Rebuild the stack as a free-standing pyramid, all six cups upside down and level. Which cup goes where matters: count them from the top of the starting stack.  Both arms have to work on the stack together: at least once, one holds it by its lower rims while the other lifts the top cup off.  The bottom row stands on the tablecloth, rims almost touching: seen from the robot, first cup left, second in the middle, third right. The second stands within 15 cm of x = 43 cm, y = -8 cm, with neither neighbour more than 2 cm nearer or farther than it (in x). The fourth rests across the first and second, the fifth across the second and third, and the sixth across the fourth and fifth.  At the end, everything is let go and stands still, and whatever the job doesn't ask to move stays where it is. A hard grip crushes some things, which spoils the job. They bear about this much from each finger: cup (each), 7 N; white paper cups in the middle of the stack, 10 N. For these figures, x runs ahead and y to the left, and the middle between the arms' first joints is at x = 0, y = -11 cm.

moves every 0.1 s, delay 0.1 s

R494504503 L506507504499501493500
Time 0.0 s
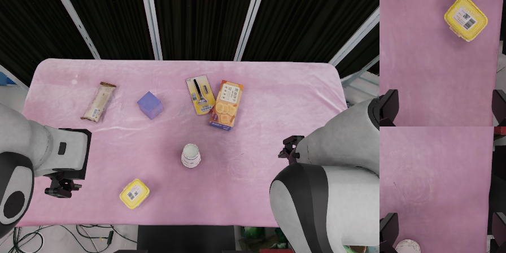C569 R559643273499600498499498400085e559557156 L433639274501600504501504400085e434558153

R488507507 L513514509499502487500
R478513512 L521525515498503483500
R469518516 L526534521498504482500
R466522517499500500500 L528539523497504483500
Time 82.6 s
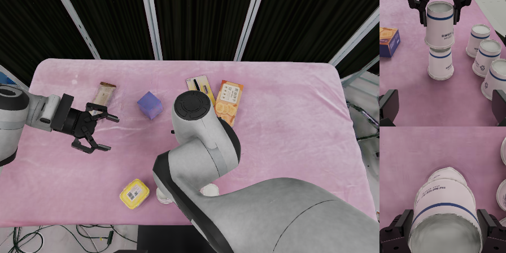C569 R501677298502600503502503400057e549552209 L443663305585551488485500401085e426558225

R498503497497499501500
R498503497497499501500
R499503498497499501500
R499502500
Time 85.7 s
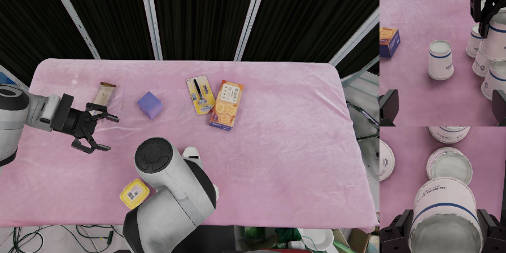C569 R489679268506600496505496400057e548550195 L443663305585551488485500401085e426558225

R503506492504502501500
R503507494504503501500
R502508495504503501500
R502506496504502501500
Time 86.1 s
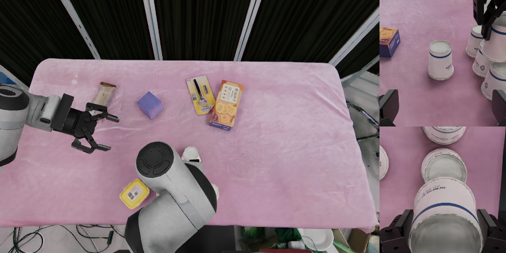C569 R489681267506600496504495400057e548550195 L443663305585551488485500401085e426558225

R501505497504502501500
R501504498504502501500
R501503498503502501500
R501503498503502501500
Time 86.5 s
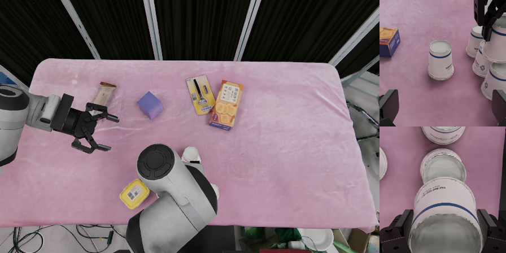C569 R489682266506600496504496400057e548550195 L443663305585551488485500401085e426558225

R501503498503502501500
R502502498503501500500
R502501498
R502499499
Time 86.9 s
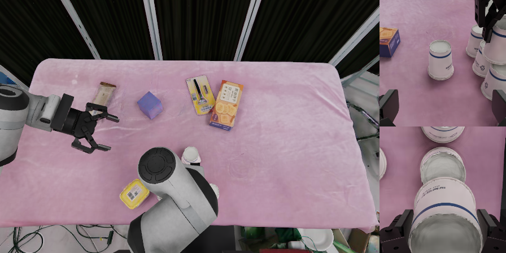C569 R489683266505600497502497400057e548550195 L443663305585551488485500401085e426558225

R503497501
R503497501
R503497502
R502498501
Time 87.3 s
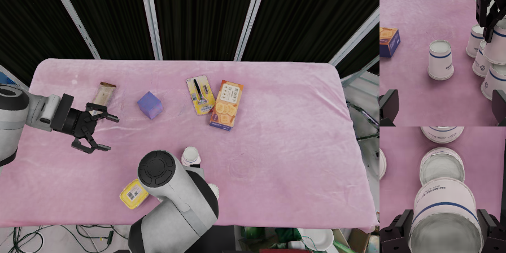C569 R489683266505600499502498400057e548550194 L443663305585551488485500401085e426558225

hold
hold
hold
hold
R500501500499500500527
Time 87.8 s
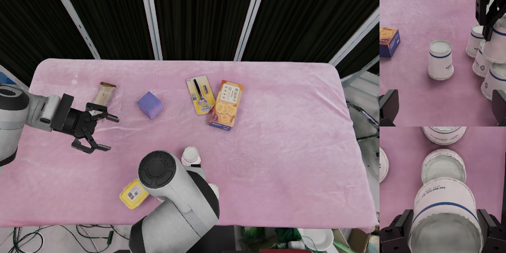C569 R490682266505600499503499400057e548550194 L443663305585551488485500401085e426558225

R500501500499500500527
R500501500499500500524
R500501500499500500515
R499501499499500500505
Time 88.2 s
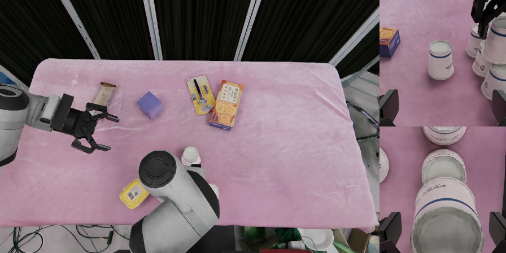C569 R490682266505600499502499400082e548550194 L443663305585551488485500401085e426558225

R499501499
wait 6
R499492500
R499482501500500501500
R498464501
R498447502501500502500
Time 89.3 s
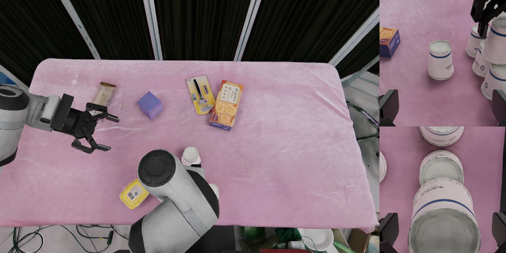C569 R490681265506600498502498400085e549550193 L443663305585551488485500401085e426558225

R501442507502499503500
R503443511502499503500
R508461523502499503500
R511478534501499503500
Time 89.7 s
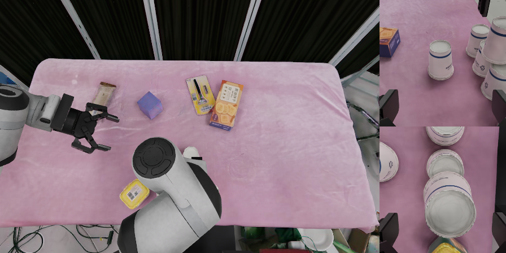C569 R490668268504600499501499400085e552550186 L443663305585551488485500401085e426558225

R511491534
R513501540
R513506545
R513509551
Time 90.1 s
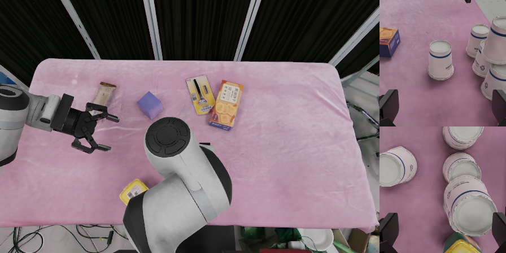C569 R493664276502600499501499400085e552550187 L443663305585551488485500401085e426558225

R508508543
R507516541
R507524539502498501500
R508529539502498502500
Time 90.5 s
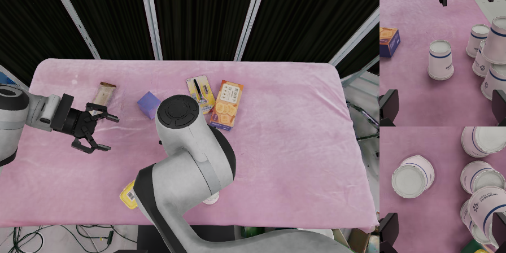C569 R496667286502600498501498400085e550550197 L443663305585551488485500401085e426558225

R509538535502498502500
R508542530502498502500
R507542525502498501500
R504533520502498501500
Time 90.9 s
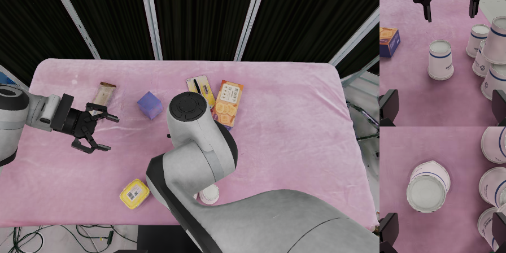C569 R499677293501600498501498400085e549552207 L443663305585551488485500401085e426558225

R502528517502498501500
R501522515503498501500
R501518514503498501500
R501516513503499501500
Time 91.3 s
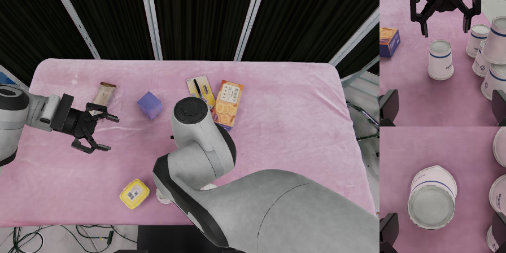C569 R500686295501600498502498400085e547554214 L443663305585551488485500401085e426558225

R501514513
R501511512
R501510511
R500509511
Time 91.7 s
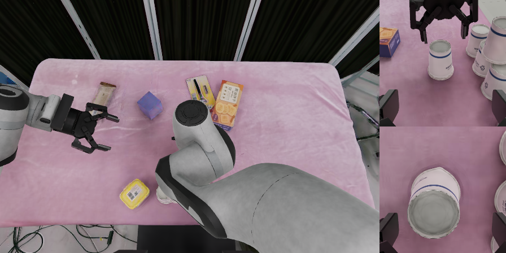C569 R501690296501600498502498400085e547555218 L443663305585551488485500401085e426558225

R500509510
R500509510
R500506510
R500504510
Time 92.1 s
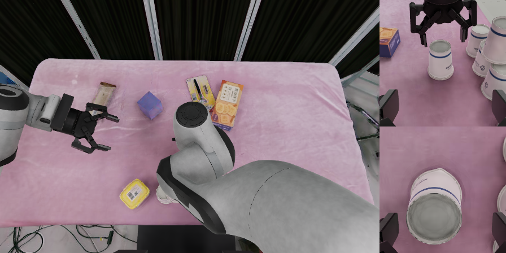C569 R501693296501600498503498400085e546556219 L443663305585551488485500401085e426558225

R500501510503501501500
R500500510503501501500
R500500510503501501500
R500500509
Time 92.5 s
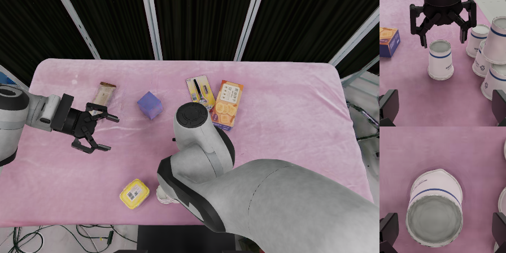C569 R501694296501600498503498400085e546556220 L443663305585551488485500401085e426558225

R500500508
R499501505
R498500503
R498500501
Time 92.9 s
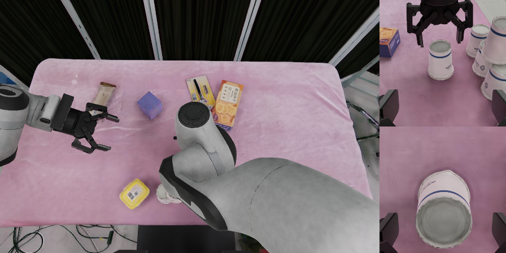C569 R501694298500600500502500400085e546556221 L443663305585551488485500401085e426558225

R498500500
hold
hold
hold
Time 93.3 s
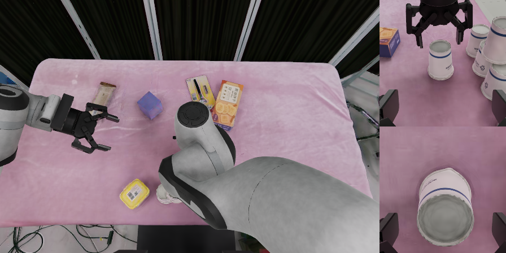C569 R501694299500600500502500400085e546556221 L443663305585551488485500401085e426558225

hold
R500503499500499500471
R500506500500499500471
R500507500500499500474
R500509500500500500485
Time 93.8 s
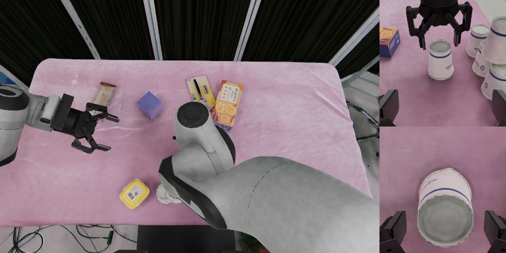C569 R500694299500600500503500400066e546556222 L443663305585551488485500401085e426558225

R500510500500500500495
R499509500
R500510500
R500510500
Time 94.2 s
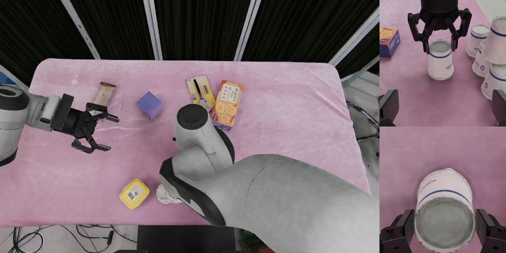C569 R500696298500600500503500400056e546557223 L443663305585551488485500401085e426558225

R500509501
R500509501
R500509501
R500509502
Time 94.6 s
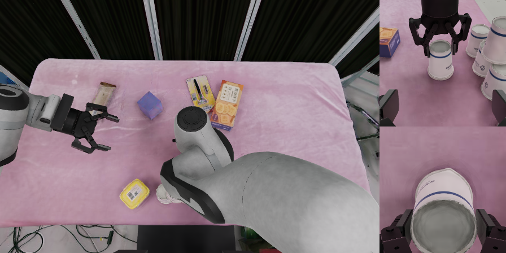C569 R500699298500600500503500400056e545558225 L443663305585550488485500401085e426558225

R501507502
R501506502
R501505502
R501505502
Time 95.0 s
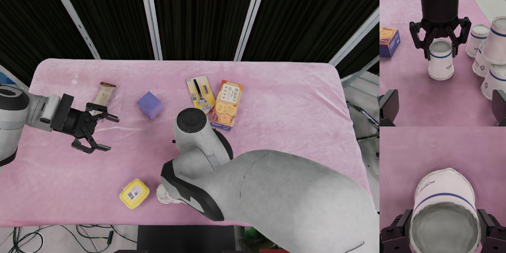C569 R500701298499600500503500400056e545559227 L443663305585550488485500401085e426558225

R501505501
R501505501
R501505501
R502505501
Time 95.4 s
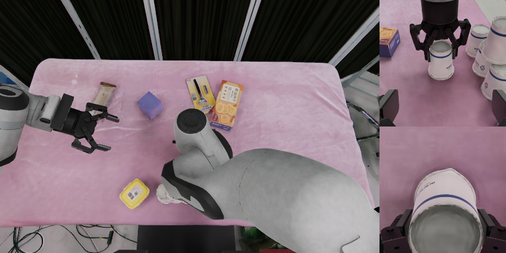C569 R500703298499600500503500400056e545560228 L443663305585550488485500401085e426558225

R502505502
R502505501
R501507501
R501508501
R501509501
R502509501
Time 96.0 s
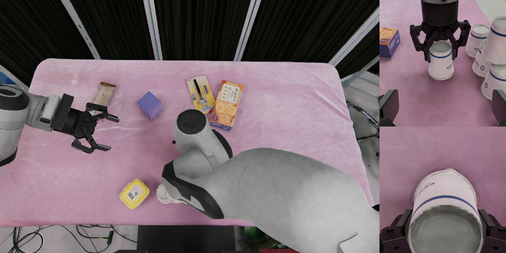C569 R500703298499600500503500400056e545560229 L443663305585550488485500401085e426558225

R502510501
R502511501
R501512501
R501513501
R502514501
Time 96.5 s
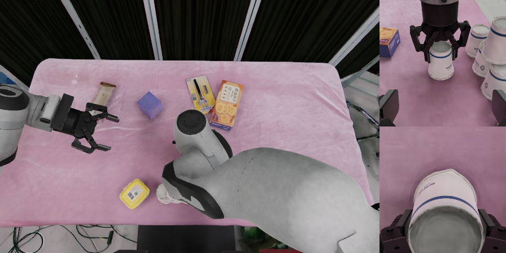C569 R500704298500600500503500400056e545560229 L443663305585550488485500401085e426558225

R502515501
R502516501
R500500500
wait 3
R500499499
R500497499
R500494499
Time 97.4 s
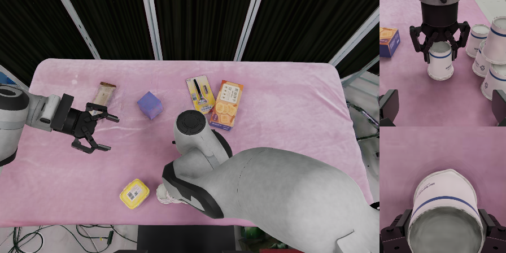C569 R499704299500600501503501400056e544560229 L443663305585550488485500401085e426558225

R500491499
R500486499
R501481498
R502473497
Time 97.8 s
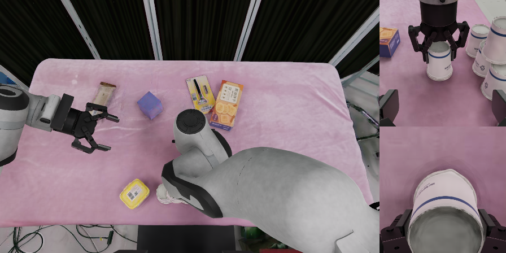C569 R499703299499600501502501400056e544560228 L443663305585550488485500401085e426558225

R502466495
R502458494
R501452493
R502444492
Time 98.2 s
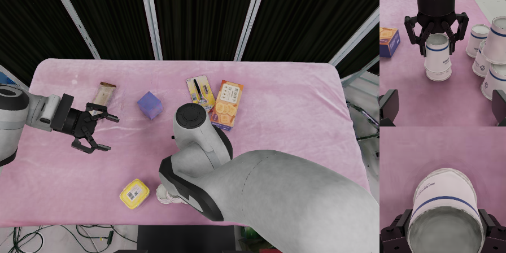C569 R499696301499600501501501400056e545558224 L443663305585550488485500401085e426558225

R503440491
R503453491
R504469491
R504484490
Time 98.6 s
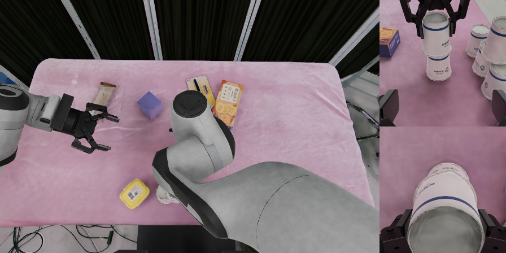C569 R499682301499600502501502400056e547554215 L443663305585550488485500401085e426558225

R504494490
R503498490
R503498491
R503497492
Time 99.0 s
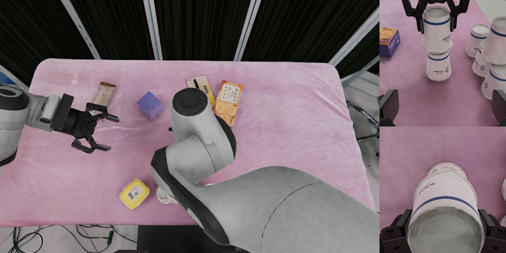C569 R499680300500600501502501400056e548553213 L443663305585550488485500401085e426558225

R503497494
R504497496
R504497498
R503498499
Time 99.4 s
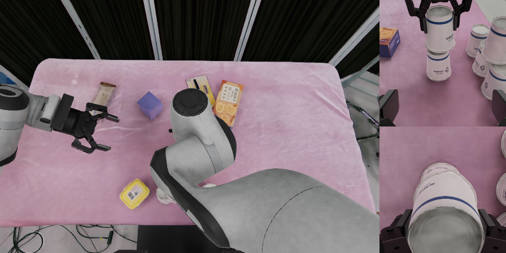C569 R499680299500600500503500400056e548553212 L443663305585550488485500401085e426558225

hold
hold
hold
hold
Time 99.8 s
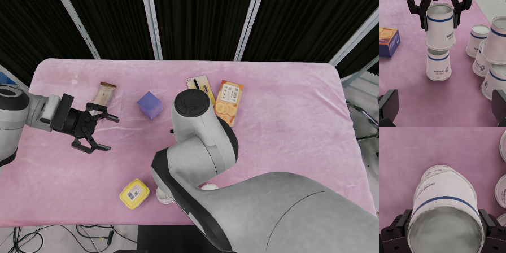C569 R500679298500600500503500400056e548552211 L443663305585550488485500401085e426558225

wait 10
R505499493
R510498485
R517496472
R522493461
R524491457
R521490452
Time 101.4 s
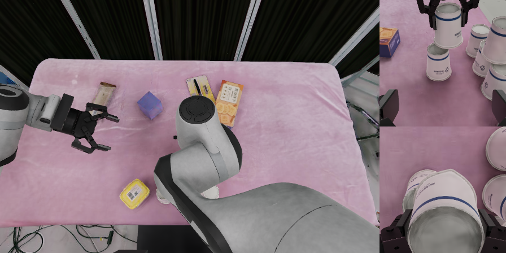C569 R503680292500600498502498400056e549552206 L443663305585550488485500401085e426558225

R516491449503499500500
R510493453503499500500
R506495456503499500500
R504496462503499500500
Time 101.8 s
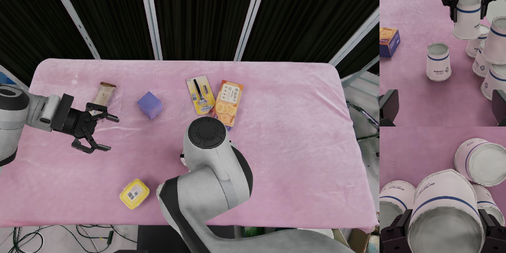C569 R507679281500600497502497400056e551550195 L443663305585550488485500401085e426558225

R503497468503500500500
R503497476503500501500
R501500482503500501500
R500503487503500501500
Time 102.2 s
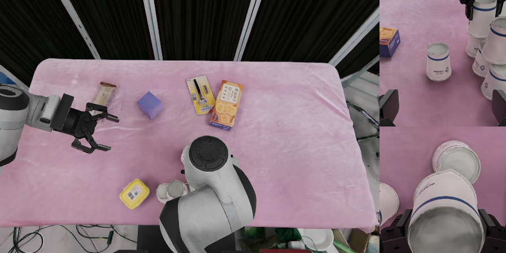C569 R508679270500600497502497400056e553550186 L443663305585550488485500401085e426558225

R499506489503500501500
R498507491503500501500
R498506493503500500500
R497506495503500500500
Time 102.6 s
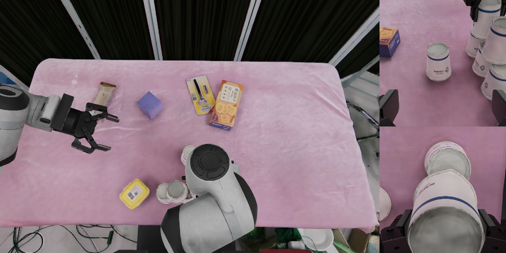C569 R508681267500600498503498400056e553550184 L443663305585550488485500401085e426558225

R496506497503500501500
R496507498503501501500
R496506499
R496505499
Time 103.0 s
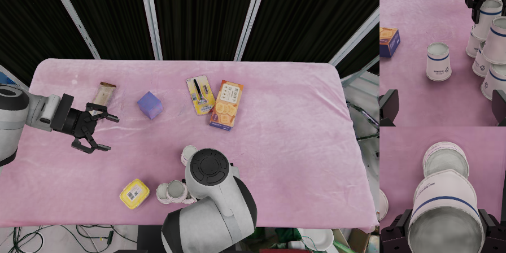C569 R508683267500600499503499400056e553550184 L443663305585550488485500401085e426558225

R496503500
R495503500
R495502500
R496502499
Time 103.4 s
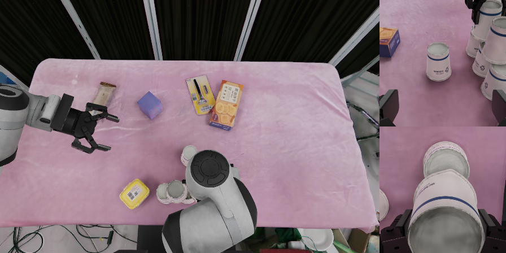C569 R508683267500600499503499400056e553550185 L443663305585550488485500401085e426558225

R497502499
hold
hold
hold
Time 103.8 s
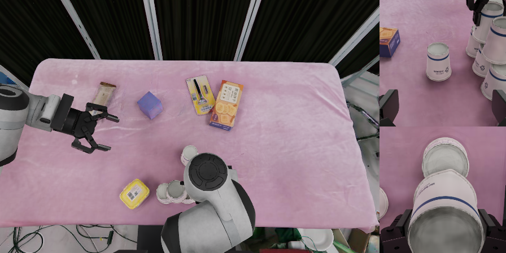C569 R507684266499600500502500400056e553550185 L443663305585550488485500401085e426558225

hold
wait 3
R501499501500500500529
R501499501500500500529
R501499500500499500525
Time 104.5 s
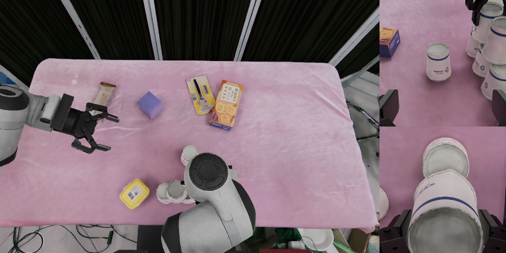C569 R507684266499600500502500400064e553550185 L443663305585550488485500401085e426558225

R500500500500499500516
R500500500500499500506
hold
hold
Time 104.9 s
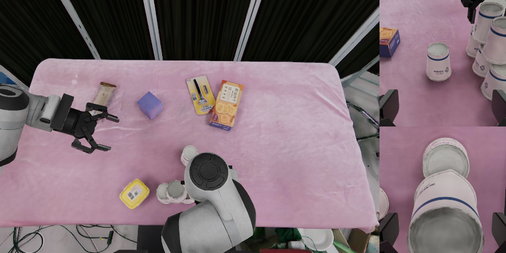C569 R507684266499600500502500400085e553550185 L443663305585550488485500401085e426558225

hold
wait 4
R500491500
R500482500
R500464500
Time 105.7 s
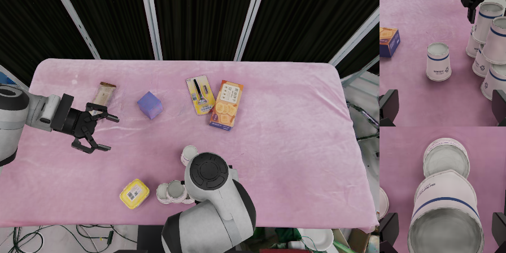C569 R507683267499600500503500400085e554550184 L443663305585550488485500401085e426558225

R500448499
R499442503
R499443507
R497460520
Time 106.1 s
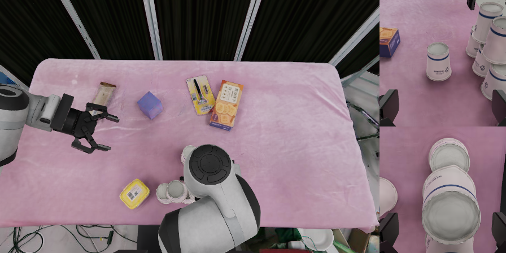C569 R507675268499600500503501400085e556550179 L443663305585550488485500401085e426558225

R496477531
R497491531
R496502538496500498500
R495508543496500497500
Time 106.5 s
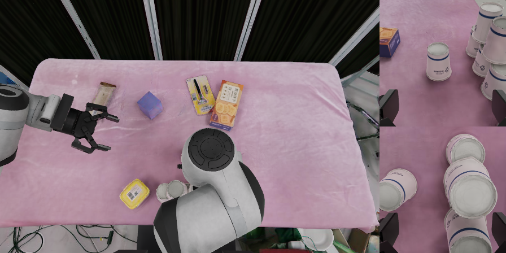C569 R505664274497600504503504400085e557551177 L443663305585550488485500401085e426558225

R493511550496500498500
R493509541497501498500
R492518539
R491526537
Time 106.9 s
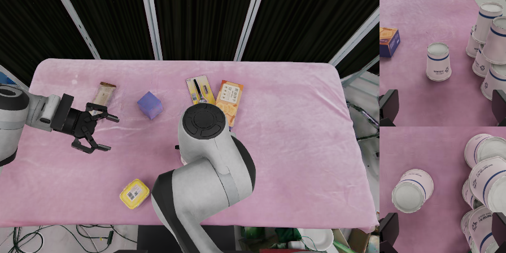C569 R504667286499600501503501400085e553550191 L443663305585550488485500401085e426558225

R491531537
R491539533
R491543529
R491542524
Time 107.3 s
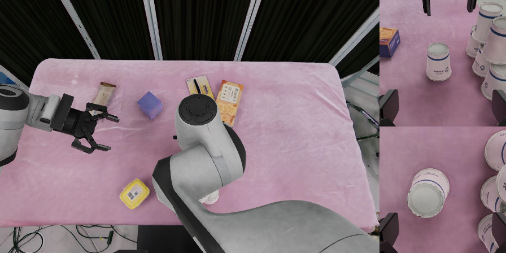C569 R502675294500600501505501400085e550551203 L443663305585550488485500401085e426558225

R493534519
R494528516
R496522514
R497518512
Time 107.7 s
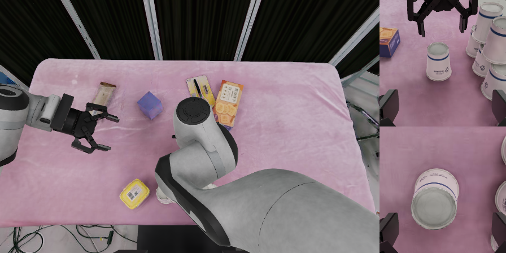C569 R501686297500600500505500400085e547554215 L443663305585550488485500401085e426558225

R497515511
R497513510
R497510509
R497509508
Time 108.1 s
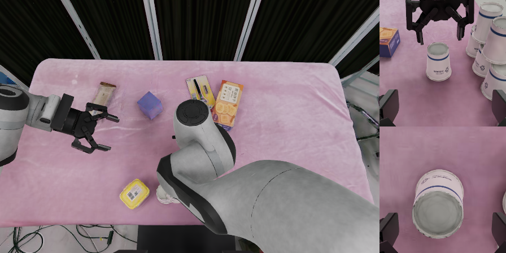C569 R500691298500600500505500400085e546555219 L443663305585550488485500401085e426558225

R498509508
R498509507
R498509507
R498506507
